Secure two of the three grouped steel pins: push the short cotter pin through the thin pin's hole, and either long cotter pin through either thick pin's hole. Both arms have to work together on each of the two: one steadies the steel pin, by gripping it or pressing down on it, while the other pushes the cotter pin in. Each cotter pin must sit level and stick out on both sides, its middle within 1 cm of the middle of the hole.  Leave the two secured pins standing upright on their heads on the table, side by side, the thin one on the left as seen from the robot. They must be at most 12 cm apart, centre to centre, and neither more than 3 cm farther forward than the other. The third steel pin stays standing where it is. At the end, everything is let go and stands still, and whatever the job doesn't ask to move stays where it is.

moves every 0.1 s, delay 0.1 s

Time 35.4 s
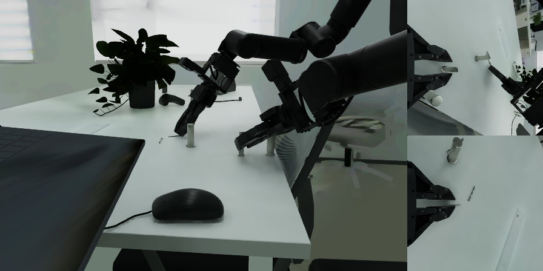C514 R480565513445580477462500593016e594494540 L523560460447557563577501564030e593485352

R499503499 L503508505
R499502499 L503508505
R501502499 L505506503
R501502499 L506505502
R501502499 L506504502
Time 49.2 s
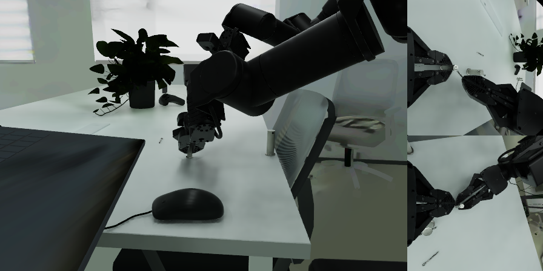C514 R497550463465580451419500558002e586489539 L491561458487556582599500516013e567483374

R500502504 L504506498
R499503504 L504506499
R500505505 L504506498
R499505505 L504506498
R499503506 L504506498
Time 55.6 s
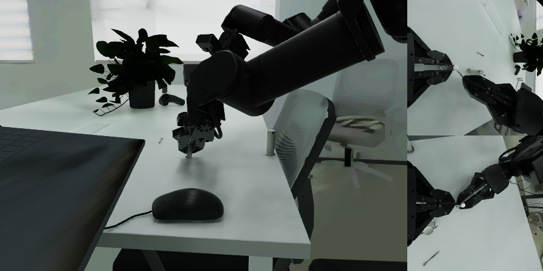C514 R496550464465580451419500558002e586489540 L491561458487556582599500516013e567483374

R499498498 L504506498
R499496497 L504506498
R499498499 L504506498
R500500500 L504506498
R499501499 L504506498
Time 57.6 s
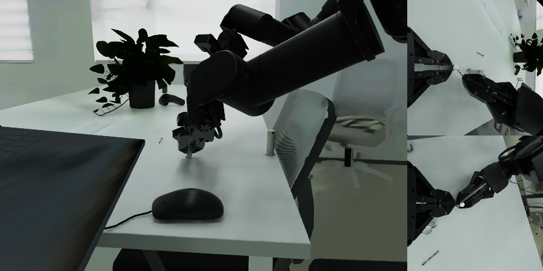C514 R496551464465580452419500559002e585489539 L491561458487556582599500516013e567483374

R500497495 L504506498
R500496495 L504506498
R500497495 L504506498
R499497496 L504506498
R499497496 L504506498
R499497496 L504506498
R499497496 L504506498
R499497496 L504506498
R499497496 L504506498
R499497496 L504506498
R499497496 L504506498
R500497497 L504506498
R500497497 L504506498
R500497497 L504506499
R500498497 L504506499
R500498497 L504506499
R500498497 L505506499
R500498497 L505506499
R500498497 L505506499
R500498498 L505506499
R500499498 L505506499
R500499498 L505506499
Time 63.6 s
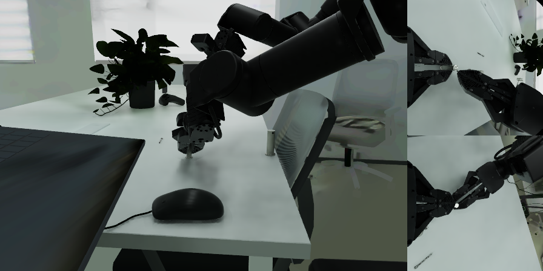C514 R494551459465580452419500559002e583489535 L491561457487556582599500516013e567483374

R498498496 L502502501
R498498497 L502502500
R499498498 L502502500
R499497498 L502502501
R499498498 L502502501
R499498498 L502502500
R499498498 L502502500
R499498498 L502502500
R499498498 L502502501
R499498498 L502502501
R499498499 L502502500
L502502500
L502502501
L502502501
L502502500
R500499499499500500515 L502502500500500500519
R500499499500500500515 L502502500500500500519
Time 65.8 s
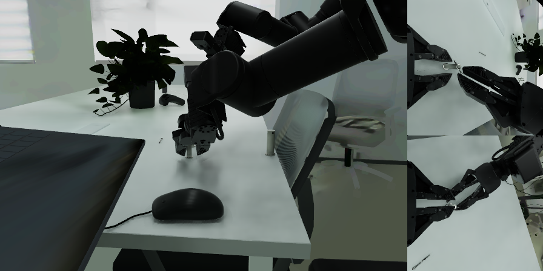C514 R494546459466580451419501558016e582487536 L492561453487558581599499516032e568482370

R512457520 L504472479
R513454524 L503463484
R513454523e500486526 L503456490
R510463519e499486521 L501459496
R504472517 L499468498
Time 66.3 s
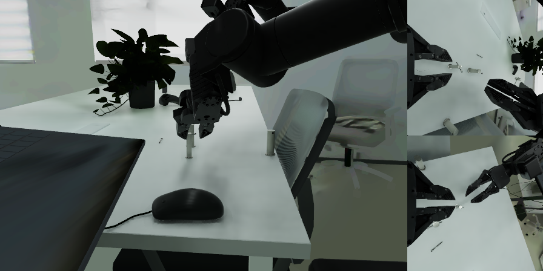C514 R501526468466580451419501558016e583484545 L493545445487558581599499516032e571475358

R503487507 L500482501
R500495502 L499490502
L500495503
L499496503
L499496503
L499496502
L499496502
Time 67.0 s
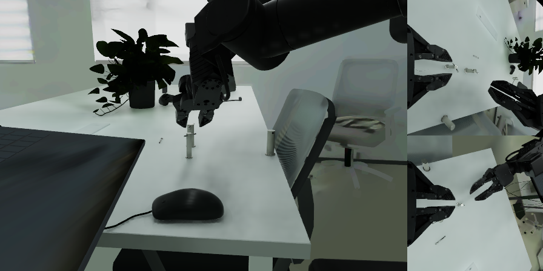C514 R502523470465580451419500558016e583482547 L493542444487557581599499516032e572473355

L500497502
hold
hold
hold
hold
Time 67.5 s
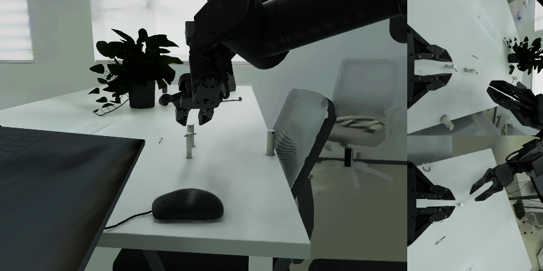C514 R502523470465580451419501558016e583482547 L493541445487557581599499516032e572473355

hold
hold
hold
hold
hold
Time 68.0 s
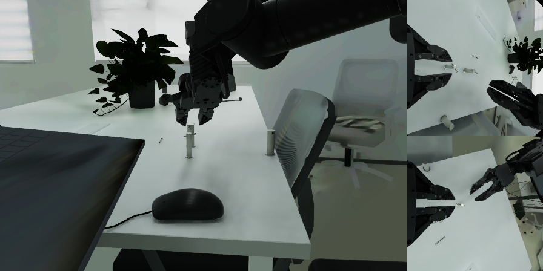C514 R502523470465580451419501558016e583482547 L493541445487557581599500516032e572473355

hold
hold
hold
hold
hold
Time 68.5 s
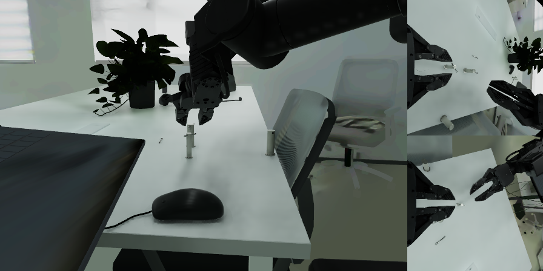C514 R502523470465580451419501558016e583482547 L493541445487557581599500516032e572473355

done
